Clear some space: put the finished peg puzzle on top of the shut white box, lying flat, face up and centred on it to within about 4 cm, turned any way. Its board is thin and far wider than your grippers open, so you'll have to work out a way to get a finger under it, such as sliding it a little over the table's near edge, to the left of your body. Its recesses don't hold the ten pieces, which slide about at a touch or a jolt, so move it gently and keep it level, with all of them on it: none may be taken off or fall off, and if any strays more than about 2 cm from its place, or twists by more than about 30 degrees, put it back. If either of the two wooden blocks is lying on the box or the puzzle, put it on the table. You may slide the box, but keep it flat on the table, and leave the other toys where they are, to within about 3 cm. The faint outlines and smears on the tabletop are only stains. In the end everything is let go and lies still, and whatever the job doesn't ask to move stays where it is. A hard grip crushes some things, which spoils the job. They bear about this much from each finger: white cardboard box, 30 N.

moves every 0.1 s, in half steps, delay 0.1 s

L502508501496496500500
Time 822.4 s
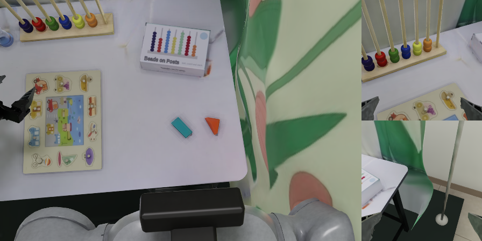C578 R590673322462559571589503546079e613635198 L400702313529558576593500464079e399660189

L503516503489494502500
L509530505480488503500
L512540509471482504500
L518548509466480505500
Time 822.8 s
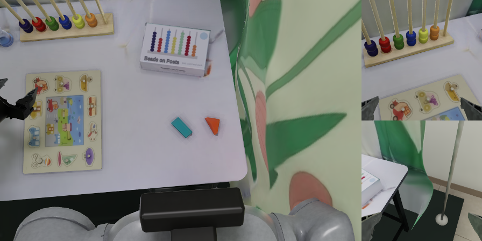C578 R590673322462559571589503546079e613635198 L400709313520570568597497474079e397661193

L519550513464480506500
L520550514464480506500e469500572
L517548517466478507500e446454584
L512550509463480508500
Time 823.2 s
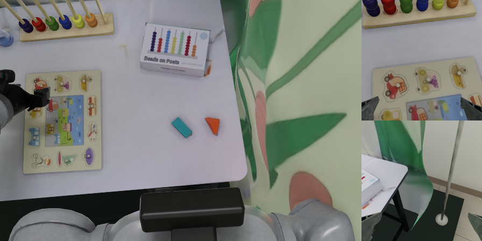C578 R590673322462559571589503546079e613635198 L403719315509585552599496491079e393662204

L507552505462480510500
L504534508474488507500e478474577
L502516511486494503500e490484552
L495506507494496504500
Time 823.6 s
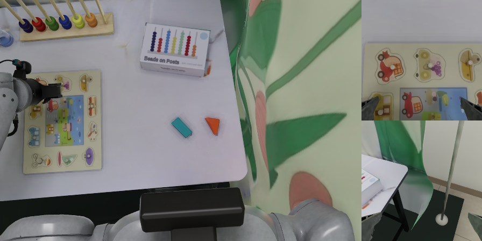C578 R590673322462559571589503546079e613635198 L405728315500595532600499503079e386655219

L498500506
hold
hold
hold
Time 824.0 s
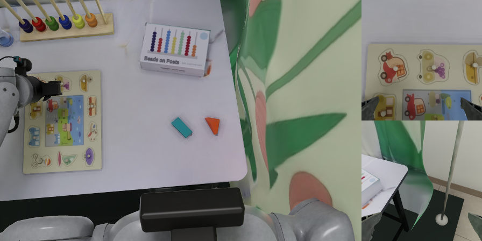C578 R590673322462559571589503546079e613635198 L404729316498595531600501504079e386655222

hold
L503504510
L506508519503500499500
L509518544509500499486e507514528
L512526560509500499486e511520540
L512528571510500502482
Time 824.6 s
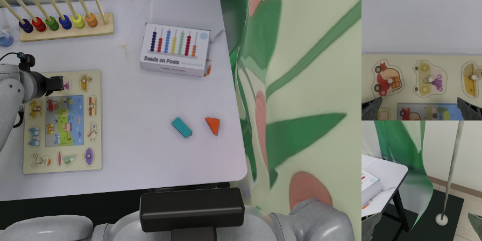C578 R590673322462559571589503546079e613635198 L406732322498594534600500505069e388658226

L516528578513500500488
L519536569510500497486
L515542563509498499491e518516549
L510550538504500500494e510502538
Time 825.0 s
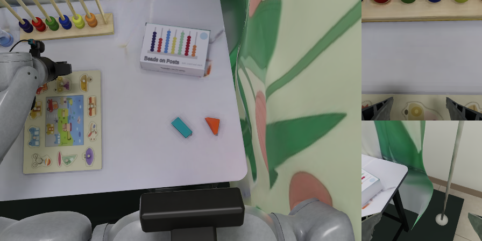C578 R590673322462559571589503546079e613635198 L408739336498591541600500505049e393666235

L501552515
L499542504
L502530501
L499518502
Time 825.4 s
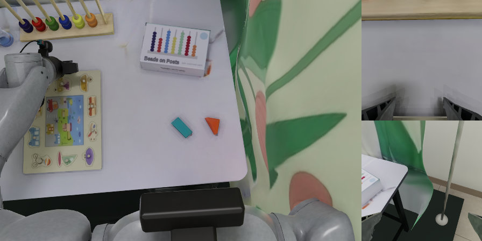C578 R590673322462559571589503546079e613635198 L409748340498591542600500504045e394667240

L499512502e495490507
L500506500e493488506
L498506495
L498506495
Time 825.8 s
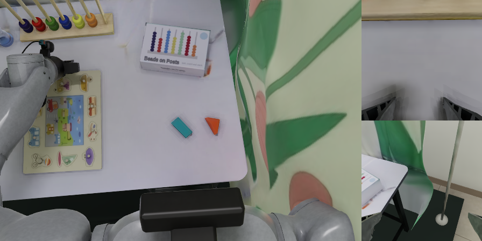C578 R590673322462559571589503546079e613635198 L409749341499591542600500504045e394666241

L498506495
L496506494
L496506494
L498506495
L498506495
L498506495
L498504495
L498504495
L498506495
L498506495
L497504490
L499504485
L499504480
L499504478
L500504472
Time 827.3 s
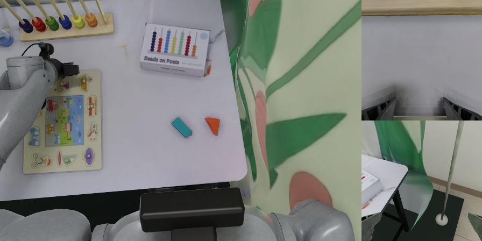C578 R590673322462559571589503546079e613635198 L409749339498591542600500504045e393665239

L502504467e482478480
L502504454e478472473
L502504443
L502504430
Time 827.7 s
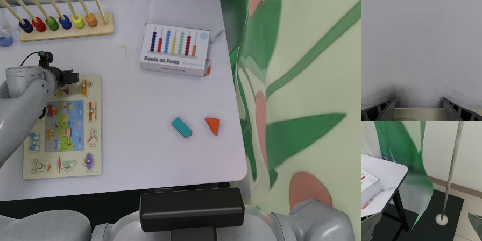C578 R590673322462559571589503546079e613635198 L409749332498590543600500505045e390661235

L503504422
L502504424
L503504429
L503504439
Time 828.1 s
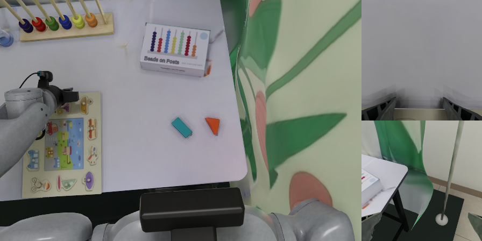C578 R590673322462559571589503546079e613635198 L410749319498590543600500505045e386654227

L502504449
L502502465
L501502475
L501502485
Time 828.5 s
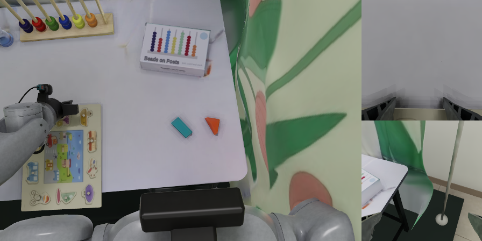C578 R590673322462559571589503546079e613635198 L410749310498591542600500505045e383648224

L501502492
L501502496
L503502497
L503500497
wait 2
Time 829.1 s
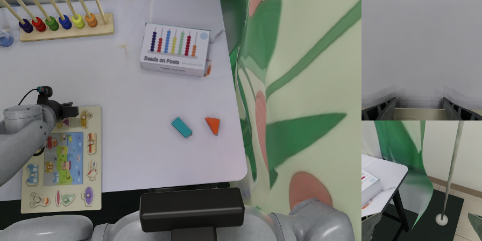C578 R590673322462559571589503546079e613635198 L410749310498591542600500504045e383647224

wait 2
L498490506502498501500
L496480511
L497454509505492508500
L495428507509484516500
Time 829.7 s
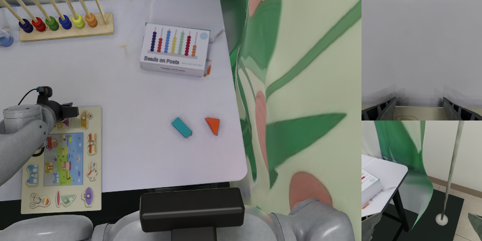C578 R590673322462559571589503546079e613635198 L410747309496591541600501507045e383645224

L510434478512494519500
L515450452513506524500
L522472410510520531500
L527484391512530536500
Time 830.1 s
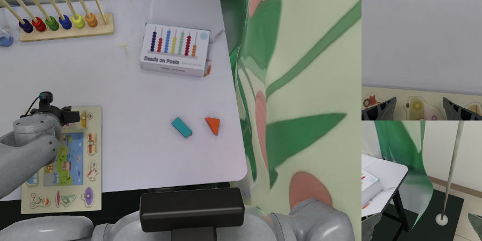C578 R590673322462559571589503546079e613635198 L411736302480585549598518509045e381637223

L534494374510532536500
L534494372508530535500
L533496369507530534500
L534498372509528533500
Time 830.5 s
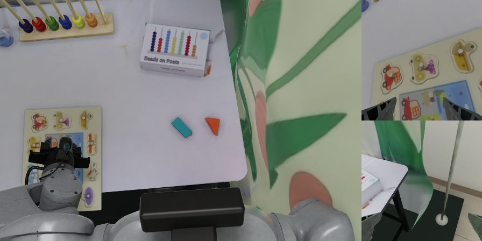C578 R590673322462559571589503546079e613635198 L416732279470571563588546490045e381633220

L535500370507528534500
L533502369507528534500
L531500371508528535500
L531500371508530537500e545520365
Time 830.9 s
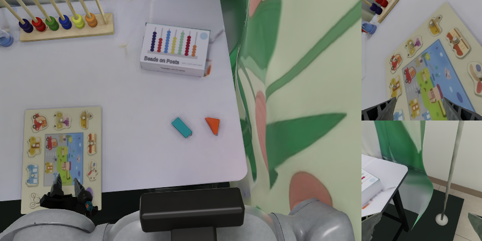C578 R590673322462559571589503546079e613635198 L423730255468556576568569477045e384642210

L520508375510526542500e564514349
L513522379511522547500e581514355
L504546420515516546500
L498564459519512546500
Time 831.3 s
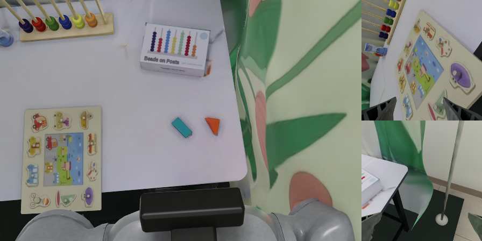C578 R590673322462559571589503546079e613635198 L428732233471539587539588474045e397648184

L497572490525508543500
L495576502523506541500e633586446
L493558506517502530500
L489540502509498521500
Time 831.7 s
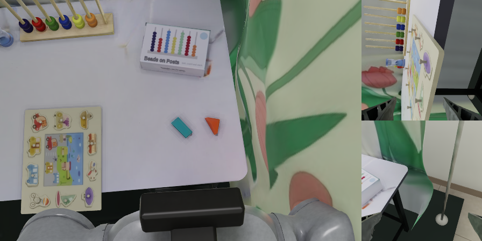C578 R590673322462559571589503546079e613635198 L429746230470516594510599486045e418662172

L496518505507500511500
L494506504e521508495
L497500503
L497498503
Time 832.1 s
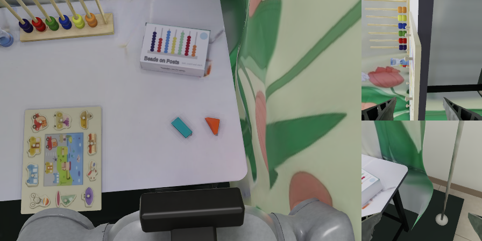C578 R590673322462559571589503546079e613635198 L428749230469511594503599490045e426667170

hold
L499500504
hold
hold
hold
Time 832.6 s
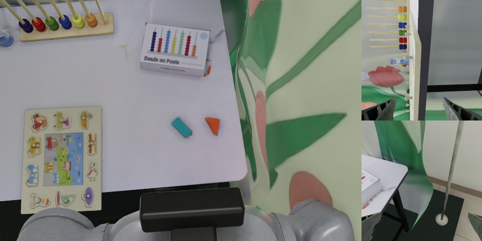C578 R590673322462559571589503546079e613635198 L428749230469511594503599490045e427667170

hold
L497500509503500499500
L496500518504500501500
L492500527508500503489
L490500533508500503489e527510497
L489500534509500503487e532510495
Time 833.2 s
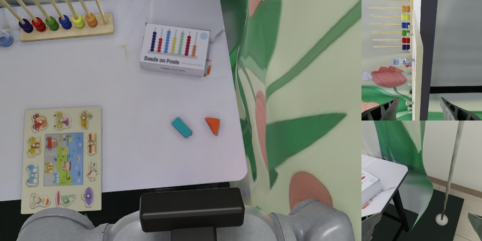C578 R590673322462559571589503546079e613635198 L427749234470507595502600494038e427669172

L481498527509496505491
L488500526508500503491
L491500524506500502495
L495500513502500501475e518504496
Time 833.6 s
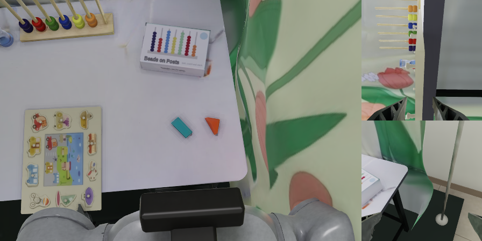C578 R590673322462559571589503546079e613635198 L425749240469501595500600499024e431671172

L499500504500500500477e517500494
L496500494500496500491
hold
hold
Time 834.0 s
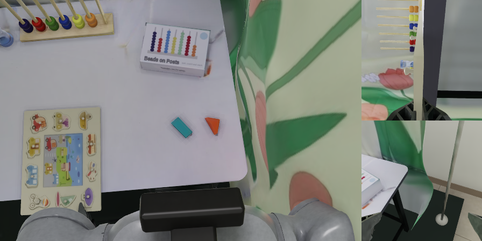C578 R590673322462559571589503546079e613635198 L425749241469500595500600500003e433672172

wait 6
L500496500
L500490500
L500478500
L499468502e509472476
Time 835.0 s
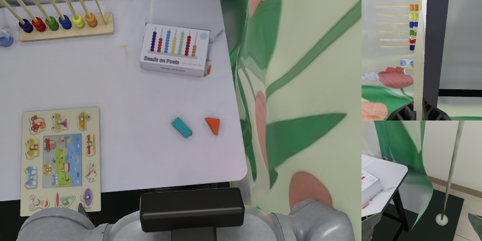C578 R590673322462559571589503546079e613635198 L425748241468501595501600499003e433671171

L499464502e512470473
L498462499
L501472503
L503478503
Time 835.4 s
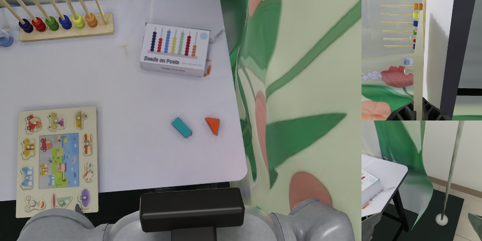C578 R590673322462559571589503546079e613635198 L424742241468501595501600499003e434665166

L500486504e512492491
L500492504e513496494
L499494502
L503496503
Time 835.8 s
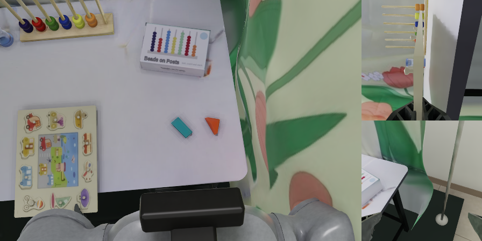C578 R590673322462559571589503546079e613635198 L424741241468501595501600499003e435664165

L503496503
L501496503
L501496503
hold
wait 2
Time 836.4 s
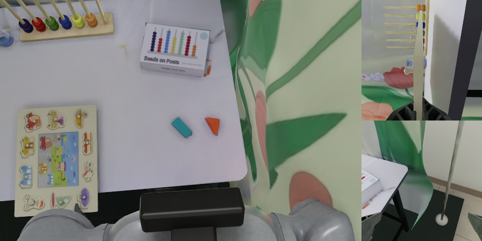C578 R590673322462559571589503546079e613635198 L424741241469500595500600500003e435663165

hold
L501494503
L503488503
L509476510
L512464515499502502498
L521454529500506500498e505466481
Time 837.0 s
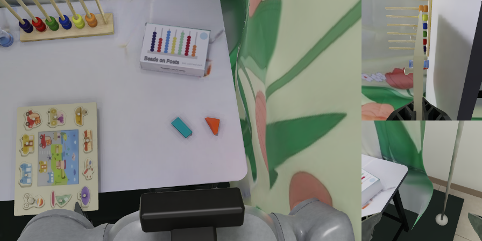C578 R590673322462559571589503546079e613635198 L426736243469500595500600500003e435660163

L530450541500508500498e505466481
L539456555500510500498
L552466566500514500498
L561478578501520498498
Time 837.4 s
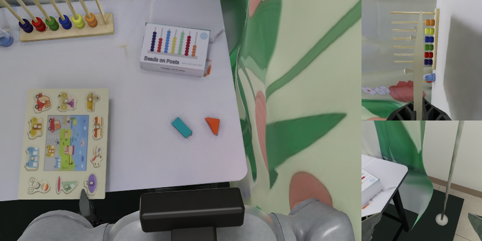C578 R590673322462559571589503546079e613635198 L433728252475501597500600499003e434657162

L565490584501522498498
L566494588502524501498
L568496589502524501498
L566496588503524499498
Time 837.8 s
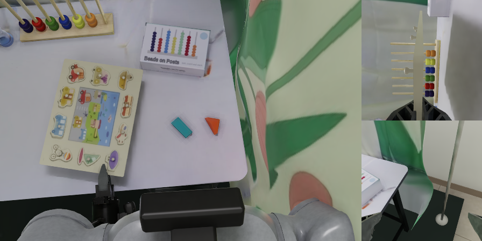C578 R590673322462559571589503546079e613635198 L447727269491502600500600498003e429662166

L566496588503524499498
L568494589500524500498
L567494591501524498498
L568492589503524499498
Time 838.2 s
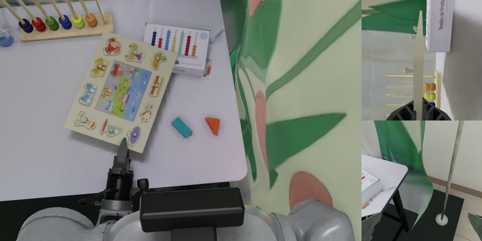C578 R590673322462559571589503546079e613635198 L460728287509503600500600497003e426671174

L568494589502524501498
L564496585502524501498e488550568
L563496585502522501498e491548571
L556500574502518501498
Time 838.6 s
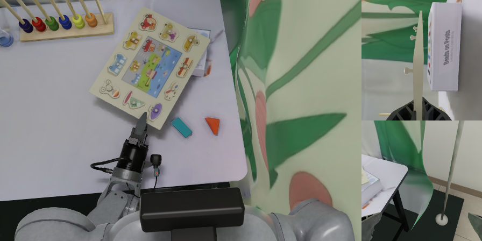C578 R590673322462559571589503546079e613635198 L475728306527503596499600497003e424681187

L549502565500516500498
L538506552498510499498
L533502544500508500498
L526504529
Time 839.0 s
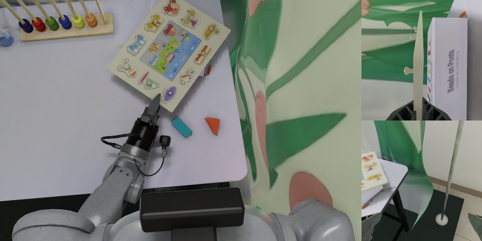C578 R590673322462559571589503546079e613635198 L483729317536504593499600496003e425687197

L515502518
L507502509
L505500504
hold
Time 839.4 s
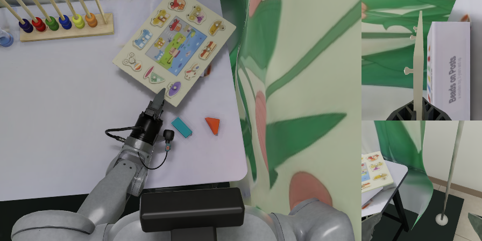C578 R590673322462559571589503546079e613635198 L485729319536504593499600497003e426689199

hold
hold
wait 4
L500504500497502501498
L500510500
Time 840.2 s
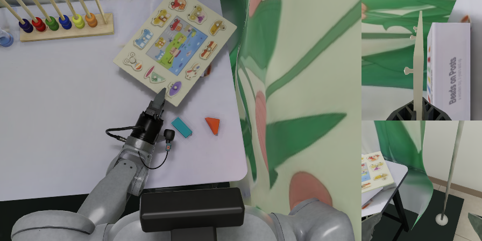C578 R590673322462559571589503546079e613635198 L486729319537505593498600496003e426689200

L498508499497500501498
L498510499
L498506499498500499540
L497502501500500500540
